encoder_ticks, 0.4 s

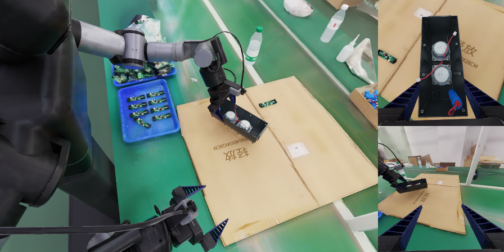R joints 42 -53 -8 -135 -23 2 -66, 342 -311 212, 93 26 -24, 27 -96 -1, 103. L joints -59 22 -22 -53 56 66 129, 557 50 87, 32 -49 -81, -84 -54 0, 93. Camera 235 -424 814, 16 53 -84, 96 -29 0
2522,1441,1962,514,1792,2072,1302,103,1374,2300,1801,1443,2691,2794,3515,93

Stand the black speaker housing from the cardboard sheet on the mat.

2522,1441,1962,514,1792,2072,1302,103,1373,2301,1795,1443,2697,2792,3514,52
